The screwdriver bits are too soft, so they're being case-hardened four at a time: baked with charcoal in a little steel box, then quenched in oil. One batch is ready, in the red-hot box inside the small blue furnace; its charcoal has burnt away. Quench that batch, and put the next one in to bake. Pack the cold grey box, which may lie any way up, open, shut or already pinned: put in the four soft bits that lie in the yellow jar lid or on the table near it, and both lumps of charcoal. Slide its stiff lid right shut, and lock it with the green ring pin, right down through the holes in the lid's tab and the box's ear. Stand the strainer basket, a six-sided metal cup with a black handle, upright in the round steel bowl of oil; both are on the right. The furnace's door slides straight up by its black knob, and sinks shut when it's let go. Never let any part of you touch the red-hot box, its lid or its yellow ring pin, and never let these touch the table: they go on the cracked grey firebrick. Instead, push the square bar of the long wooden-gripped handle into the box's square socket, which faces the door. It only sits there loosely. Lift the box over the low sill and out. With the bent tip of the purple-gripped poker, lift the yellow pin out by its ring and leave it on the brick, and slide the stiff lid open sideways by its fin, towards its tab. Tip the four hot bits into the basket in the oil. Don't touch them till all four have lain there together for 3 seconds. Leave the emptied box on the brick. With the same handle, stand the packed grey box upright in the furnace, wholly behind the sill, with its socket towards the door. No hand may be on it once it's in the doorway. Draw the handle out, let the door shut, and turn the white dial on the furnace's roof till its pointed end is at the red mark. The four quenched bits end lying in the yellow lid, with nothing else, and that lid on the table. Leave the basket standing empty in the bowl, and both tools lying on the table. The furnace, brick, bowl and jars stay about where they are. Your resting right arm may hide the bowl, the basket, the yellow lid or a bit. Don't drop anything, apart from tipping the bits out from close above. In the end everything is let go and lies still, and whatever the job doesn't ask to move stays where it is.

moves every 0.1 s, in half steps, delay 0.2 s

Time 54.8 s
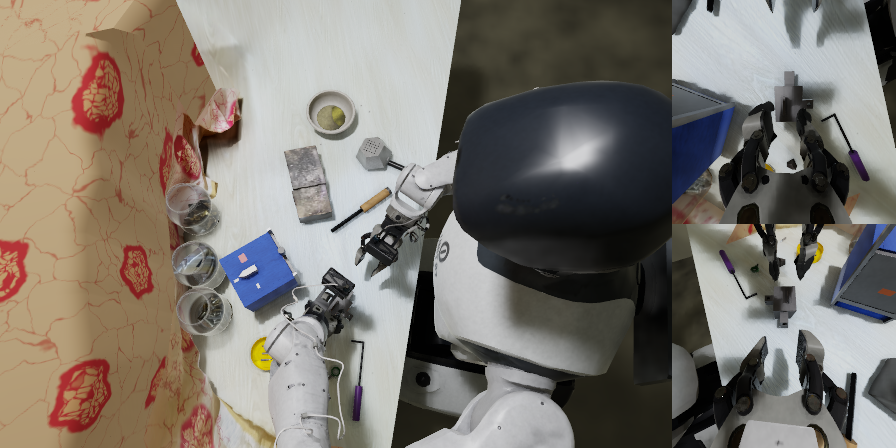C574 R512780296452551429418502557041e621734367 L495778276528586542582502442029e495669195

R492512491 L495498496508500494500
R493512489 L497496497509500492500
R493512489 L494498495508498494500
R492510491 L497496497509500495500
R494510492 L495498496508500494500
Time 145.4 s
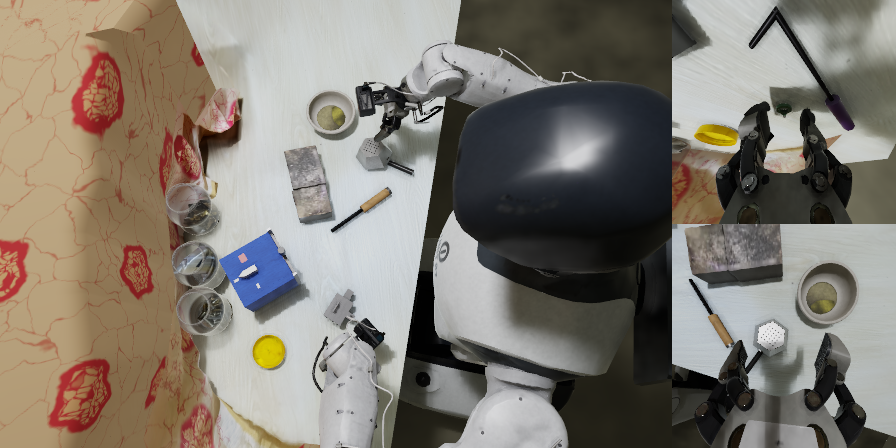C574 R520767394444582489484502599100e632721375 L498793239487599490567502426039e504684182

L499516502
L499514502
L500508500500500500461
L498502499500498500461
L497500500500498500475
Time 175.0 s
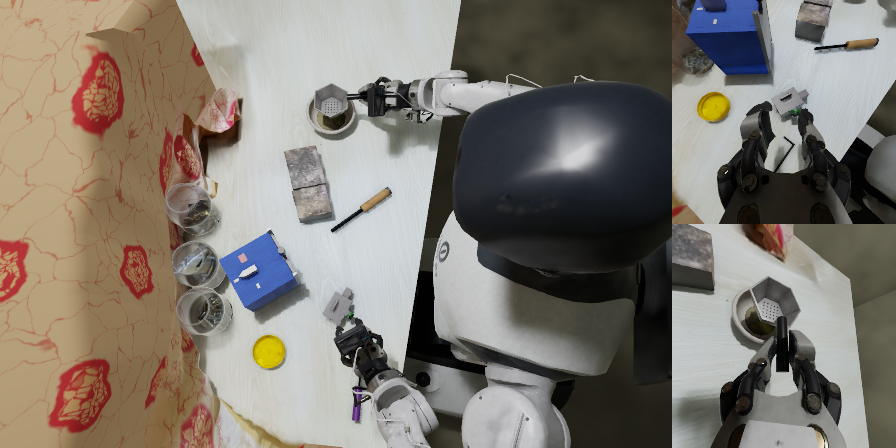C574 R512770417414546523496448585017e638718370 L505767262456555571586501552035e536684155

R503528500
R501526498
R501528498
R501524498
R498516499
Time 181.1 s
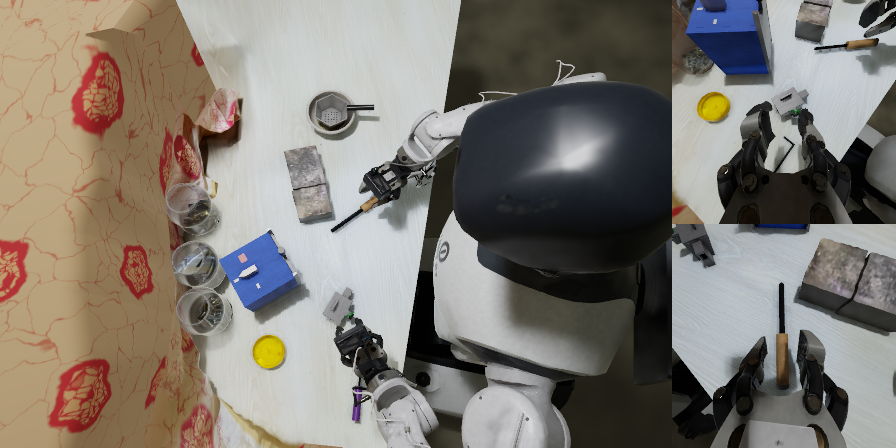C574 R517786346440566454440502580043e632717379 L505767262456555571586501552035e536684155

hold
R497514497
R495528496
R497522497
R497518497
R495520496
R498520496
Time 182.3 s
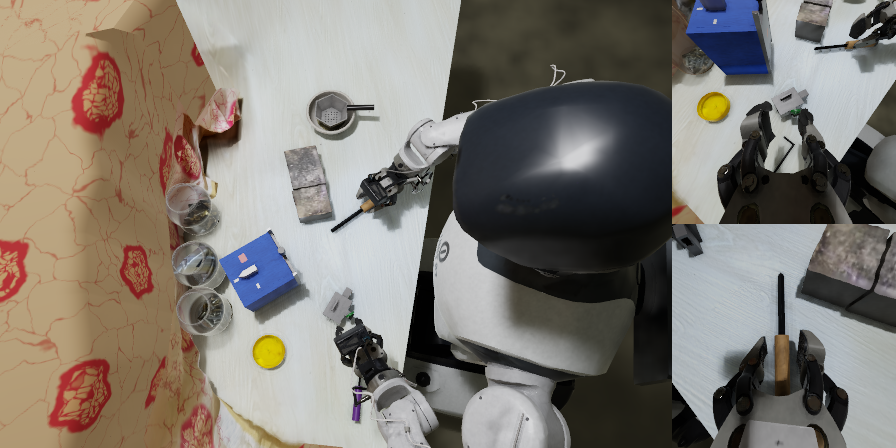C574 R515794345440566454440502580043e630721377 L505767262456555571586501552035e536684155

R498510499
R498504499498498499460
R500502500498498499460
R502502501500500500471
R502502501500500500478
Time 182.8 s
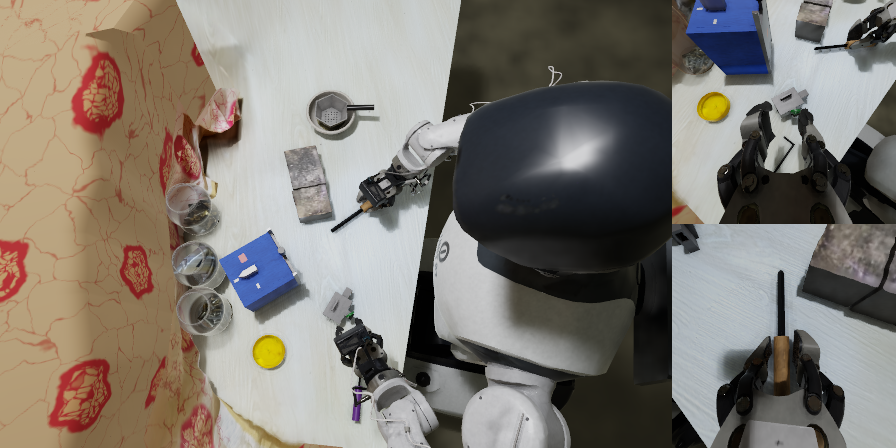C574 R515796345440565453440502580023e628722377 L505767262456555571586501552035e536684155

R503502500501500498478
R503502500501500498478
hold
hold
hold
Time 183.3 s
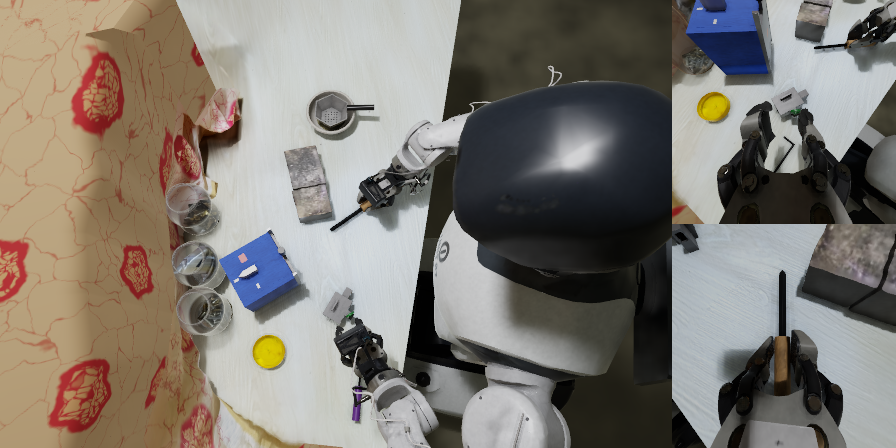C574 R515796345440566454440502580023e629722377 L505767262456555571586501552035e535684156

hold
R501478498 L487492515497496497515
R500452497 L473484529495494496515
R482450485511502512490 L461468550497494497509
R471464473520502519490 L455468554495492496500
R477474462516502516490 L459468552497494497500
R474478465516502516490 L459468552496494499500
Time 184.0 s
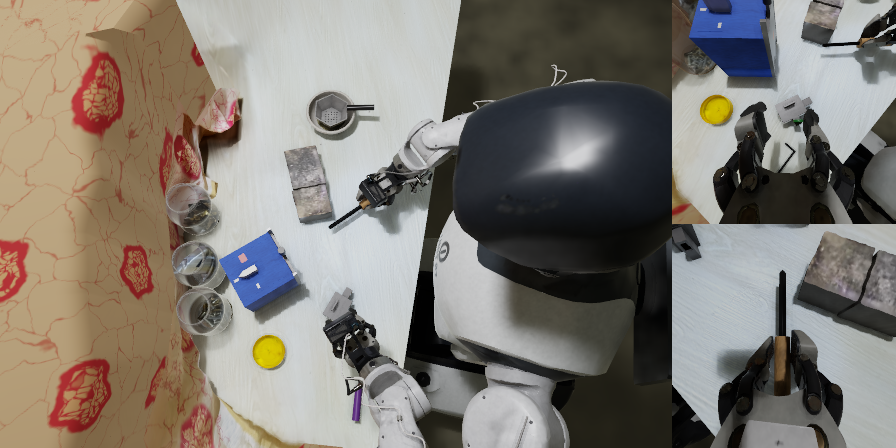C574 R513790343437566460441492580023e630722376 L498764269455561565582500557049e529687160

R470480464519502518490 L455468554494492498500
R470480464516502518490 L457466555495492496500
R470482462516502518490 L454468553495492496500
R468482463519502518490 L451468553494492498500e456524549
R471480463517502517490 L452468551496492499500e461524550
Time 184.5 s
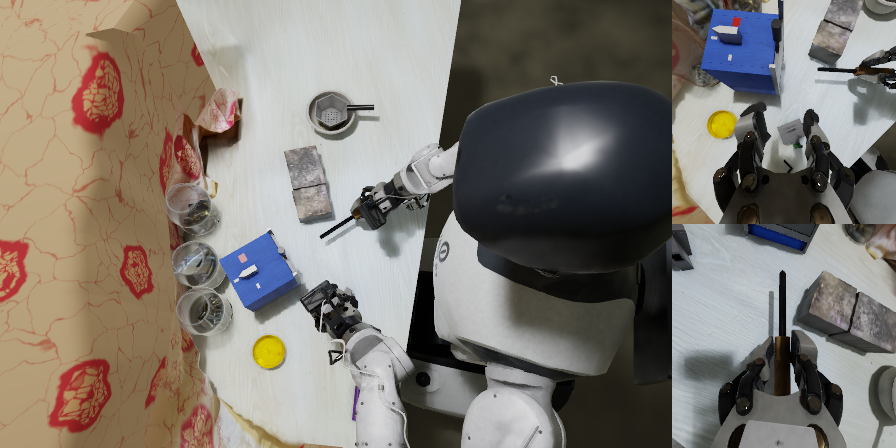C574 R507786336427563474446470578023e630726370 L488757281453567558578499563049e517692170

R470480464517502517490 L455470551495492496500
R468482463519502518490 L454474553494492495500
R468482466517502517490 L451472553496492499500
R471484466517502517490 L459492544
R472484471517502517490 L466508534498498499500e489524538
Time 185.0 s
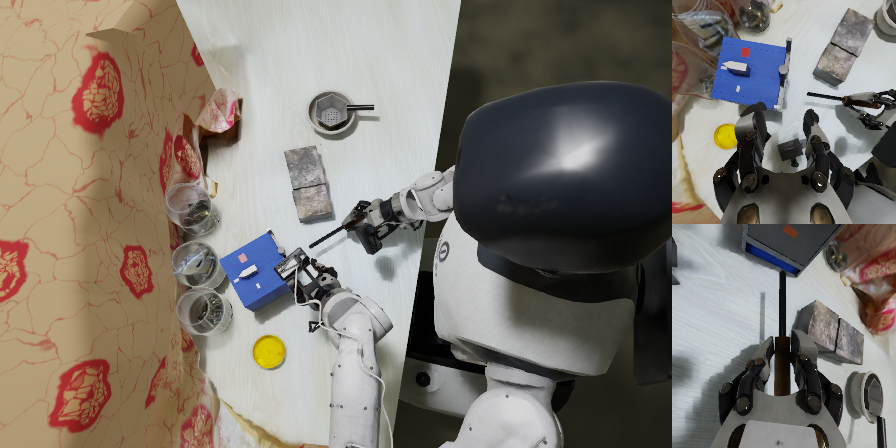C574 R501783328419556485453450573023e628731364 L478752292452572551573500568049e507696182

R476486472513502513490 L474518525e496528530
R478486479509502510490 L479516522498496499500
R486490488505500507490 L488510511
R488492493503500505490 L492508509
R487490494505502507490 L491512508
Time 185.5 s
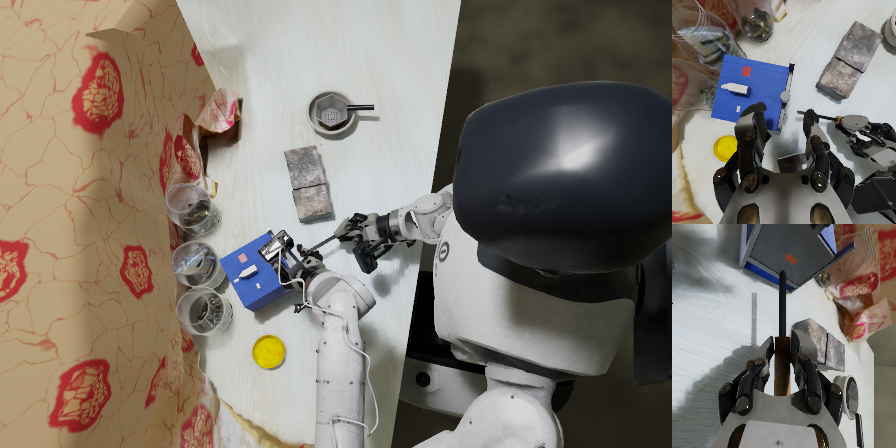C574 R497780322413549494459437566023e624735358 L471753300451573549571501570049e504700191

R486490491505502507490 L492512509e505518507
R488490493503500505490 L495512506e509520505
R489490494503500505490 L495512506
R488490495505500507490 L494512508
R488492493503500505490 L492510509
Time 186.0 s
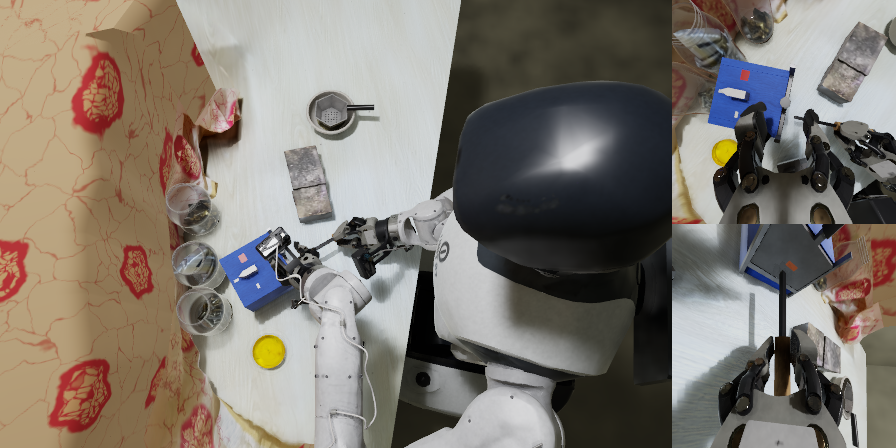C574 R495780320411546496462433564023e623737356 L469756302451573548571501570049e504702193

R490492497 L496506505
R493492499
R493492502
R493492502
R493492502
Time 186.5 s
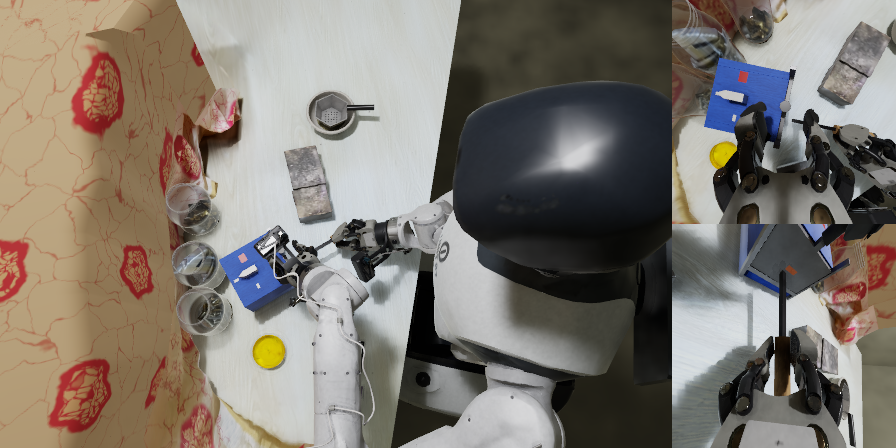C574 R494779319411545497463431563023e622737355 L469757303451573548571501570049e504703194

R493492502
R494494501
R497496500
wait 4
L492510509
L483520517500502500500
L482526522
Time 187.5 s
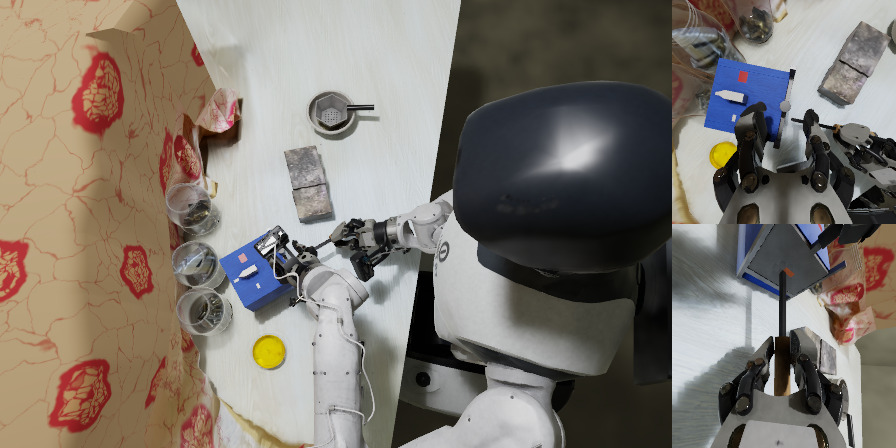C574 R494779320410544497464431563023e622737355 L468758303451573548571501570049e504704195

L482526519
L491516511501500498460
L499508502501500498460e506510502
L502502501500500500464
L501502498500500500483
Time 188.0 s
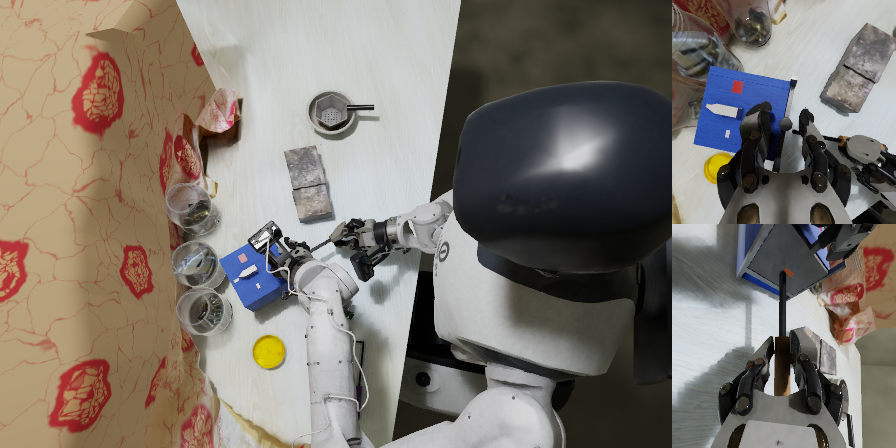C574 R494779320410544497464431563023e622737355 L465762307452572549572501569018e503706199

L501502498500500500483
L501502498498500499483
L501476498
L500452500
L499428502
L499420502
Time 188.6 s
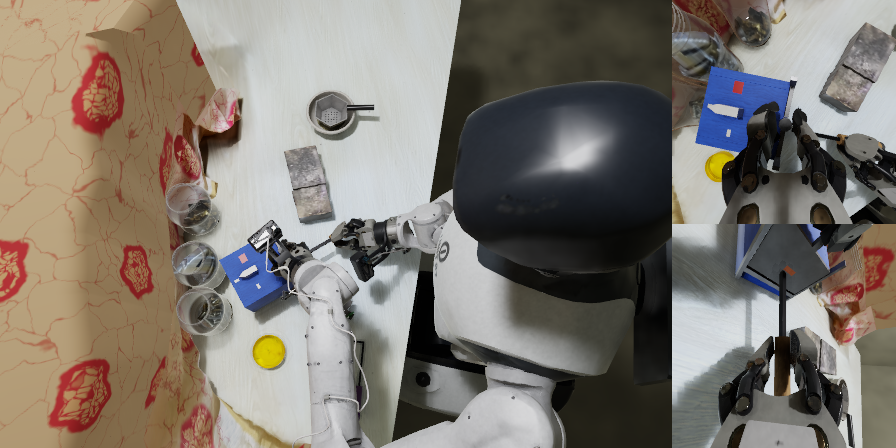C574 R494779320410544497464431563023e622737355 L465759307452573548572501569018e503705199

L497422503e493486496
L497430503e496490499
L497458503
L497480503
L497490503
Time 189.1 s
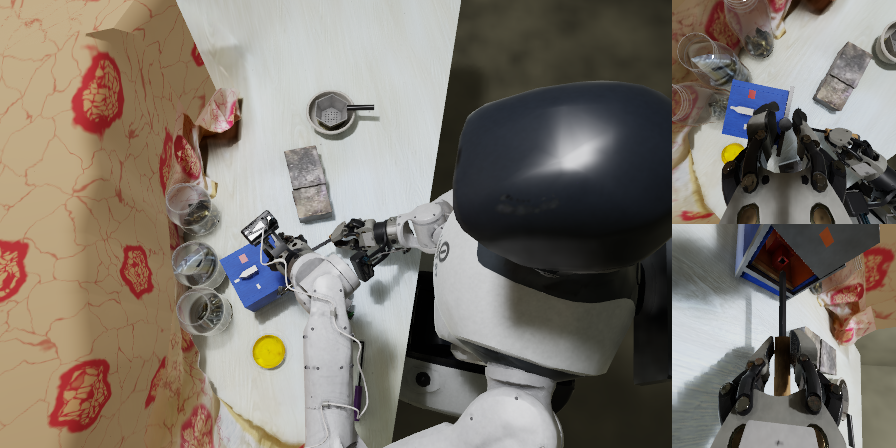C574 R494779320410544497464431563023e622737355 L465744307453574548572501569018e501701198

L497490503
L497492503
L499494502
L499496502
hold
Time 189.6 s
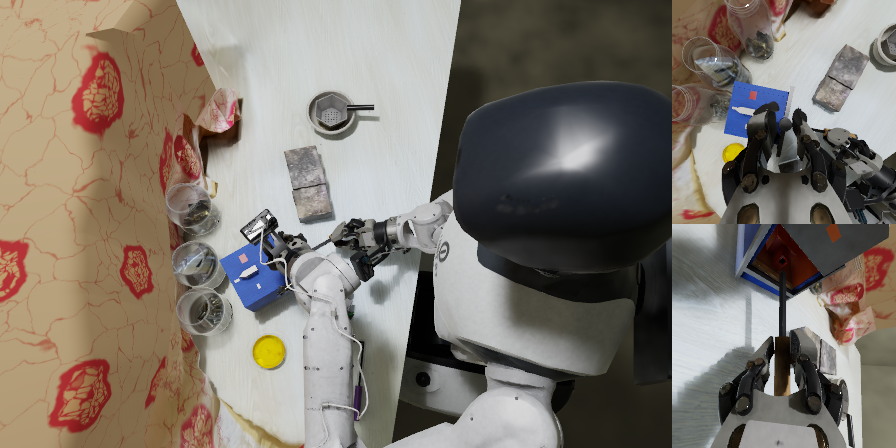C574 R494779320410544497464431563023e622738355 L465743307452573549572501569018e501700198

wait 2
R486504498501500498490
R471508497503500497490
R464506499503502497490
R469506497503500497490
R474506497503500497490
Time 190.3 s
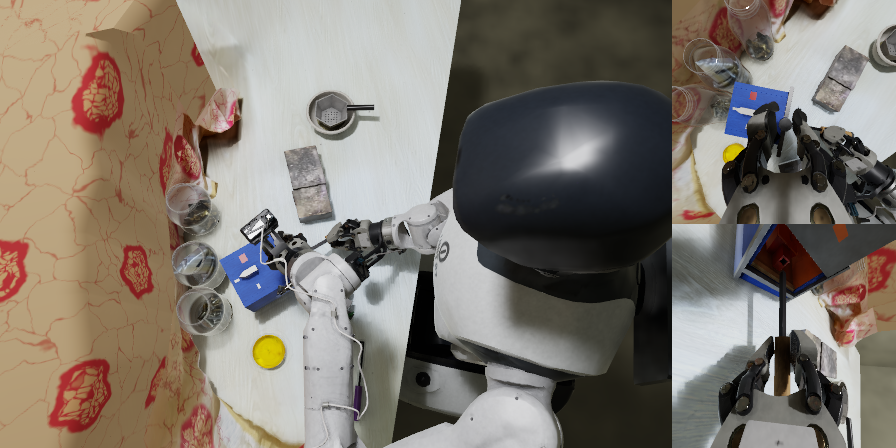C574 R490780320411546498463430562023e619740353 L465743307452573549572501569018e501700198

R480506496
R483504496500500497490
R486504498
R486502498501500498490
R486504498
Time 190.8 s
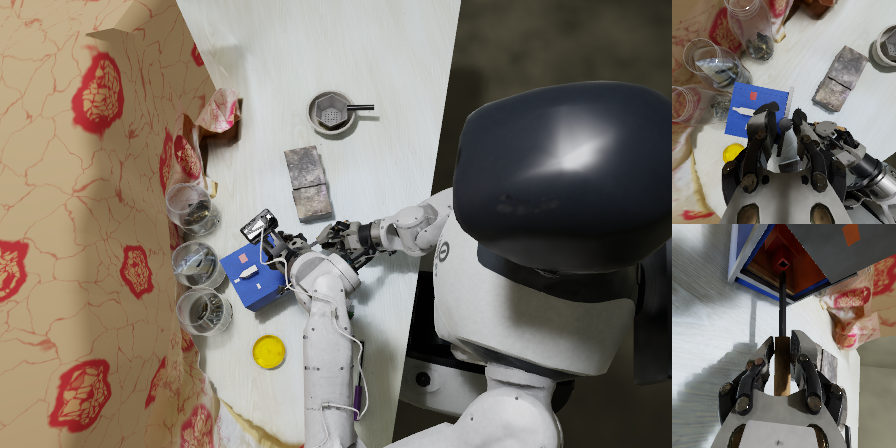C574 R485781319412548499461431561023e614742351 L465742307452573549572501569018e501700198

R486504498501500498490
R490504499
R496502499
hold
hold
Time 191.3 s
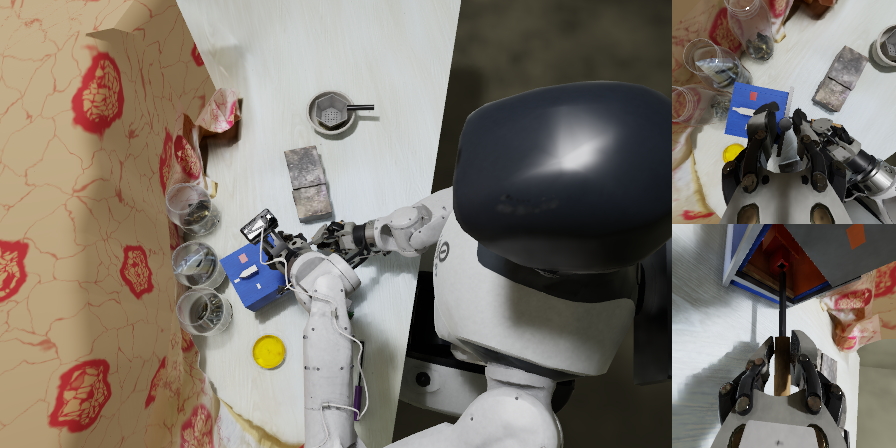C574 R482782319413548499461430560023e611743350 L465742307452573549572501569018e501700198

hold
R497500497
R495500496500498497490
R497500497
R497496500
R493498499
R488498495
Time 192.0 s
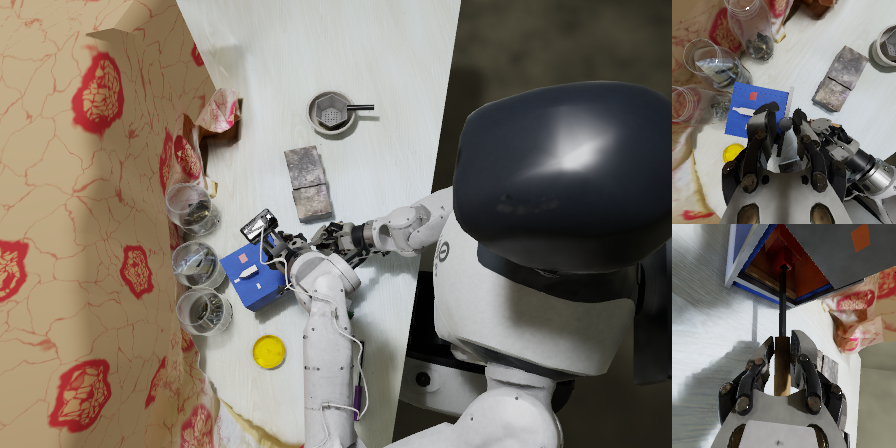C574 R482782318413550498459431560023e611744350 L465742307452573549572501569018e501700198

R489500494
R491500492
R489500494
R489500494
R495500496
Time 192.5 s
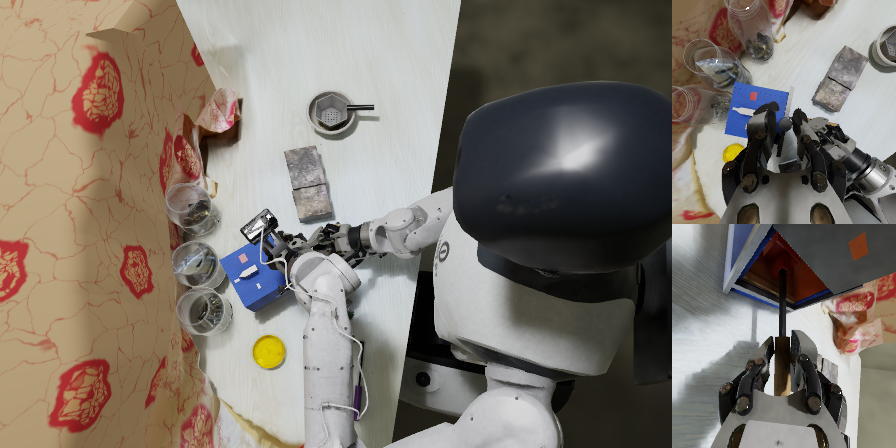C574 R479782317413550498460431560023e609744349 L465742307452573549572501569018e501700198

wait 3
R502502504
R504502511500496500490
R504502514501494498490
R503502515501494498490
R500500513501492498490
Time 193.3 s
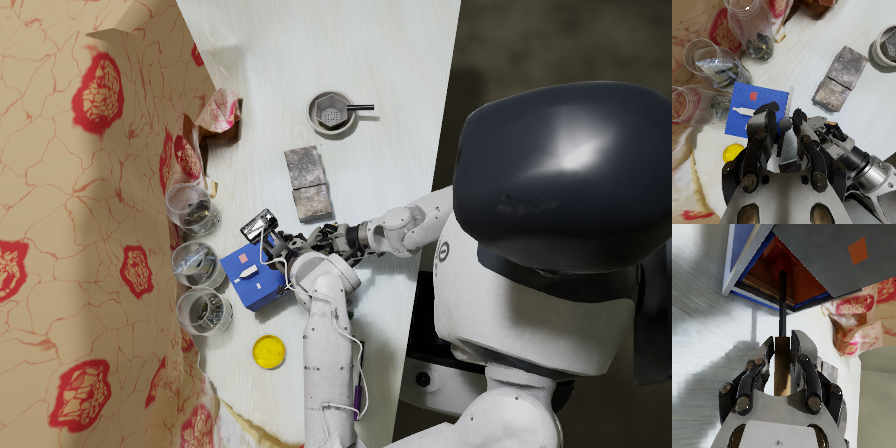C574 R479782318413550497458431559023e608744350 L465742307452573549572501569018e501700198

R498500512501494498490
R496498507
R497498503
hold
hold
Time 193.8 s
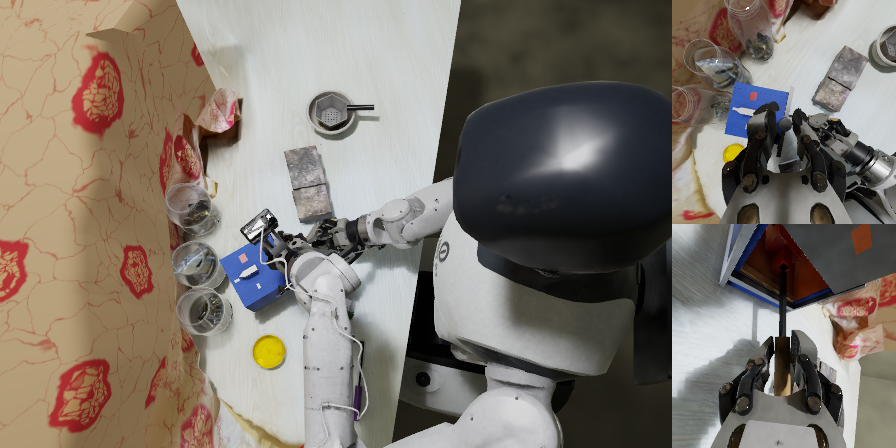C574 R479782320414551494455431557023e608744353 L465742307452573549572501569018e501700198

R503498497499504502490
R504498493499510502490
R506502489500506500490
R506504492
R500504497
R494504495
R491502492
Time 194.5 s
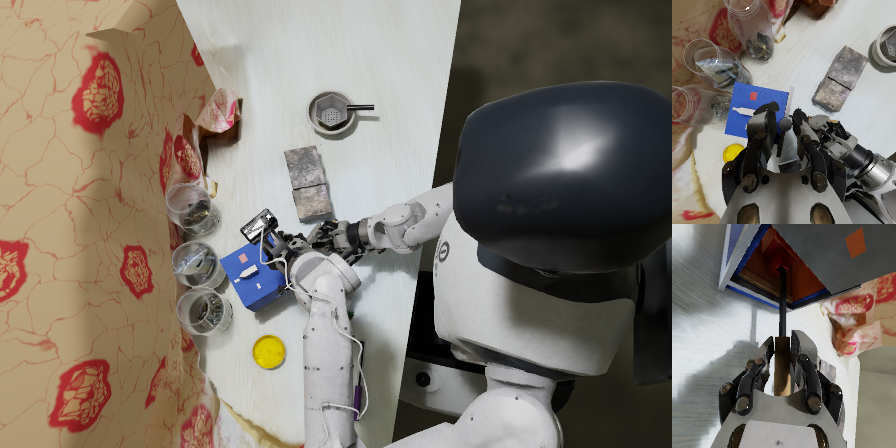C574 R479782319413550497458431558023e608744351 L465742307452573549572501569018e501700198

R489498491
R486496488
R488494490 L503502500
R491492492 L507504501
R494492492 L509504502
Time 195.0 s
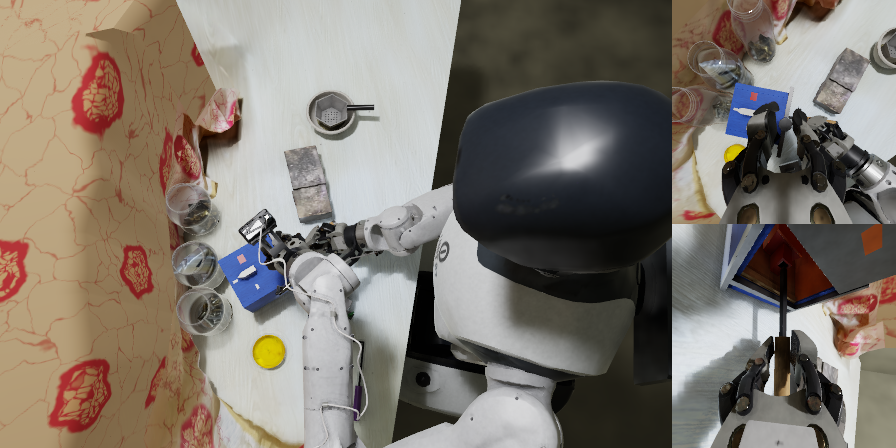C574 R477783318414551498457431558023e607745350 L464742307451572549572501570018e501700198

R494490492 L509504502
R494490492 L507504501
R494490492 L507504501
R494490492 L509504502
R494490492 L507504501
R494490492 L507504501
R494490492 L507504501
R494490492 L507504501
R494490492 L507504501
R494490492 L507504501
R494490492 L507504501
R489490488 L507504501
R484490484 L507504501
R484488484 L507504504
R487486484 L509504505
R490486487 L509502505
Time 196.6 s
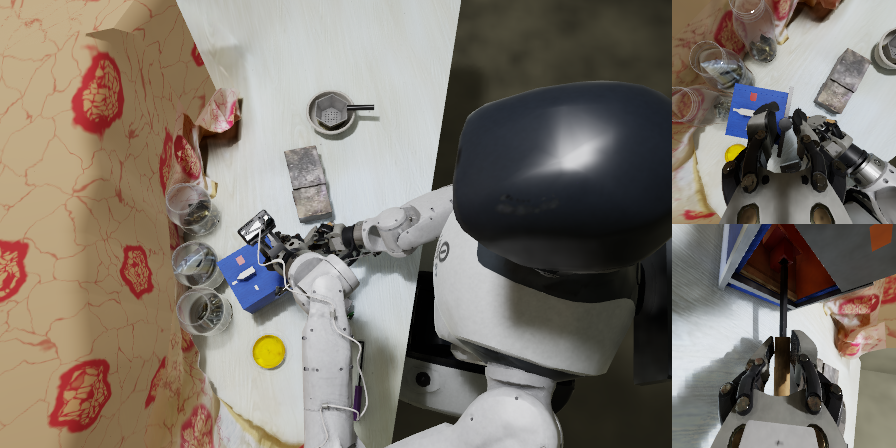C574 R476784318414552498457431558023e605745349 L463742306451572548571502570018e501700198

R492486488 L509502505
R492486488 L509502505
R492486488 L509502505
R492486488 L509502505
R492486488 L509502505
R492486488 L509502505
R492486488 L509502505
R492486488 L509502505
R492486488 L509502505
R492486488 L509502505
R492486488 L509502505
R498484490 L509502505
R504484493497496503490 L509502505
R507486495497496503490 L507502504
R510490498497494503490 L507502504
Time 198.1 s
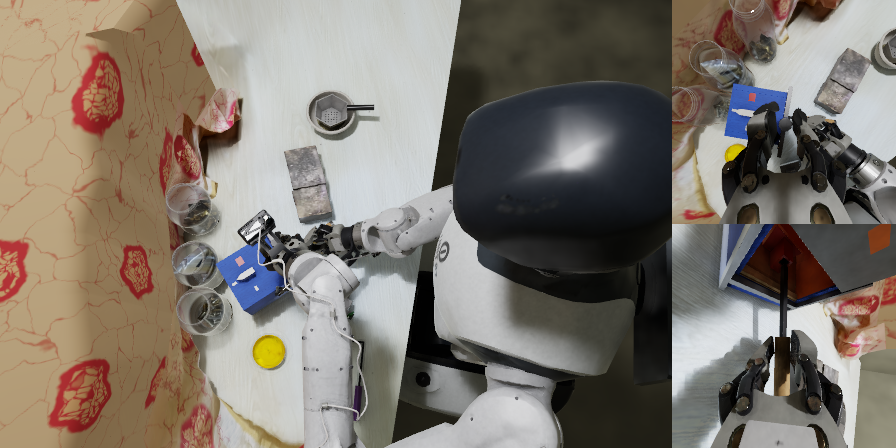C574 R476783317414551497457431558023e605745349 L463742306451573548571501570018e501700198

R511494499497494503490 L507502504
R513500503499496502490 L506502502
R509500502 L504502501
R504500501
hold
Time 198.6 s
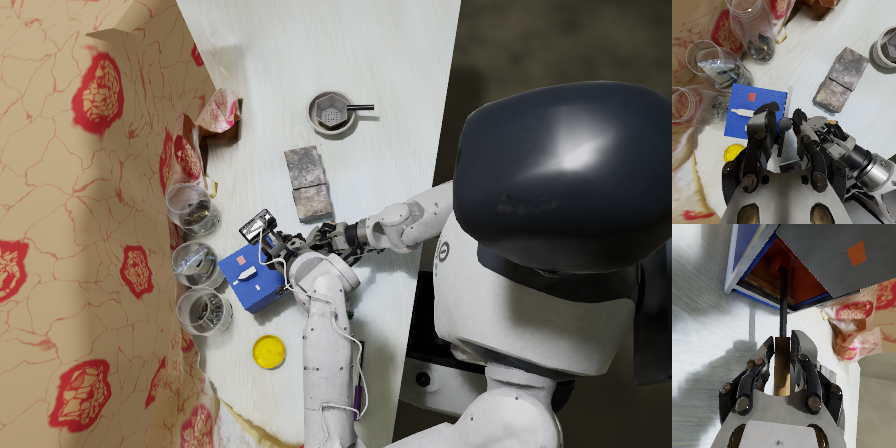C574 R478781317413549493456430557023e607744352 L464742307452573549572501570018e501700198

hold
R503504500
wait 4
R497502503500494500490
R496502507501490498490
R493500515503488500490
R490498512500488503490
R492498509502494501490
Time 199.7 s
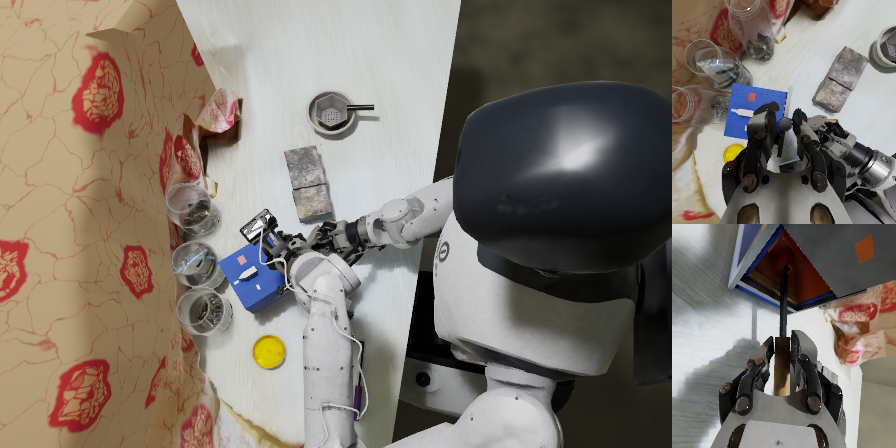C574 R478782317414550489453431555023e608744354 L465742307452573549572501569018e501700198

R496498505
R497496500
R497496500
R493496496
R488498493
R491500492
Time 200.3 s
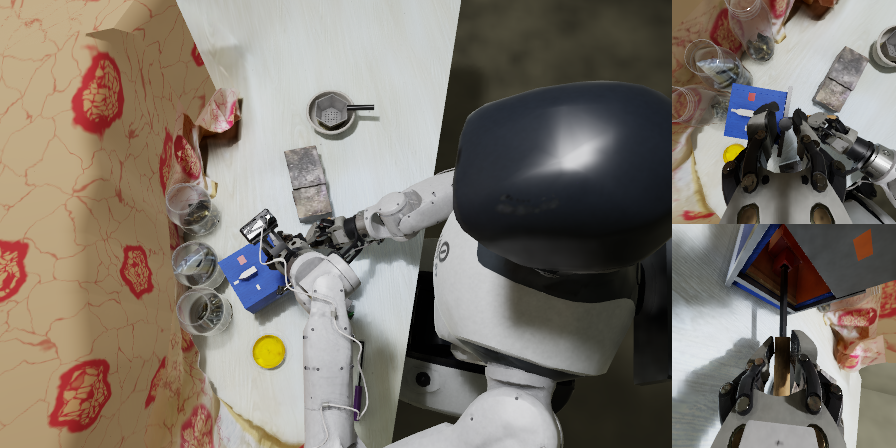C574 R477782319414550486451431553023e607744357 L465742307452573549572501569018e501700198

R492500494
R489498491
R491498492
R495498496
hold
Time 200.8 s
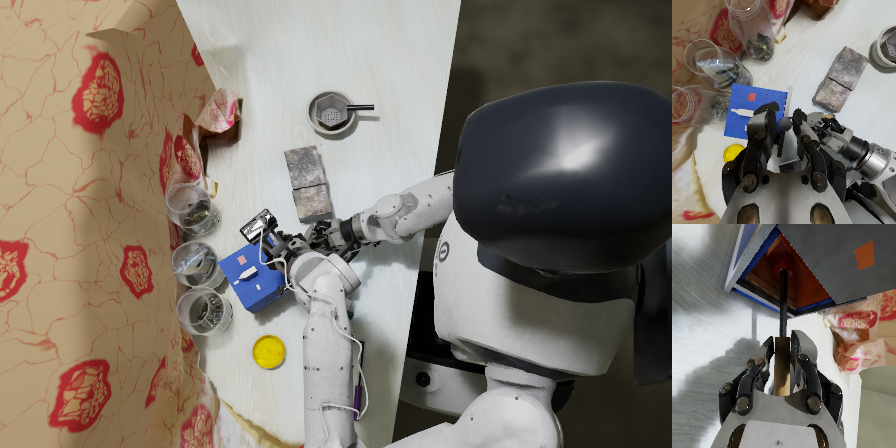C574 R475782317414550486451431553023e605744356 L465742307452573549572501569018e501700198

hold
hold
R501498496500506500490 L498500499
R505498491500510500490 L496500499
R510500485500514497490 L494500498
R513504485501516496490 L493500496
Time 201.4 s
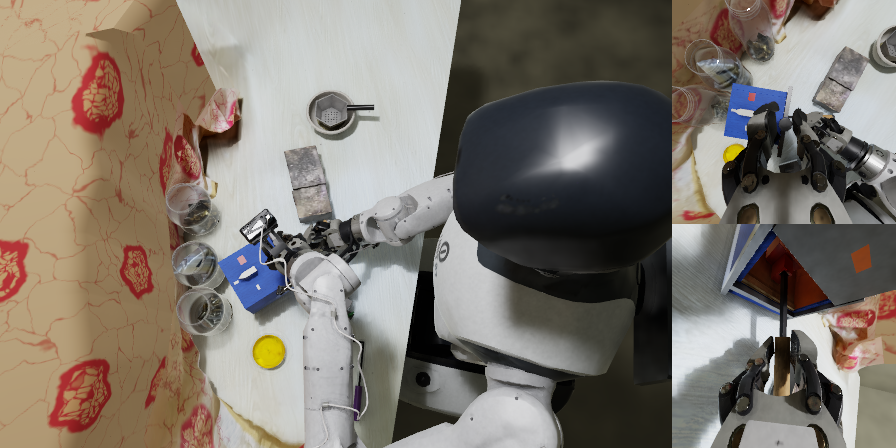C574 R475781317414549489453430554023e604745354 L464742307452573549572501569018e501700198

R507502488498508499490 L493498496
R505504488498508499490 L494498498
R505504491501512498490 L496500499e506512499
R501502483500506497490 L496500499e506512499
R495502488
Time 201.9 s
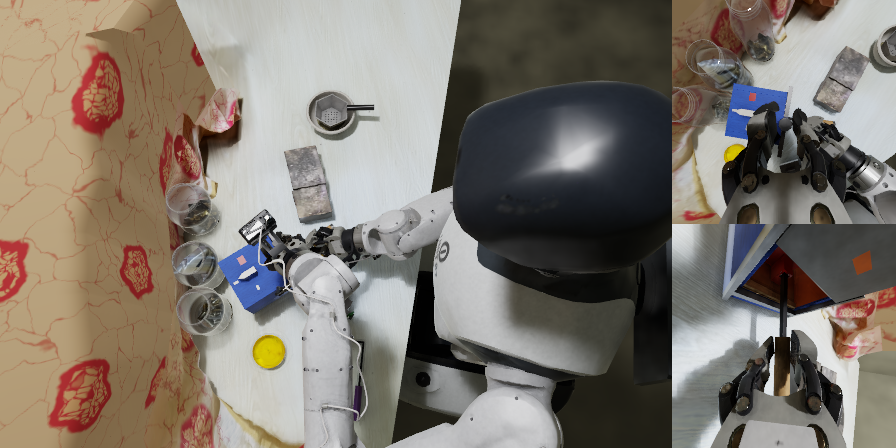C574 R476782315414551500459430558023e605746347 L464742306452573549572501569018e501700198

R491500495
R494500498
hold
hold
hold
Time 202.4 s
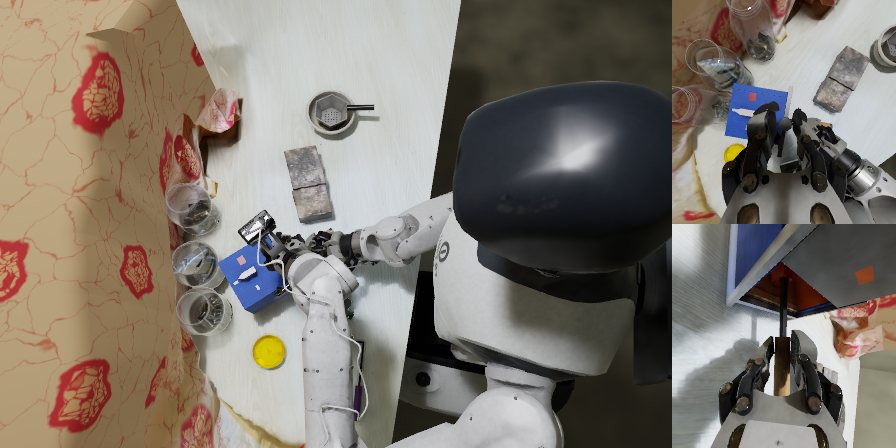C574 R475782313414552500458431559023e603746345 L464743306452573549572501569018e501701198

hold
hold
R495500496
R491500495
R489500494
R493500496
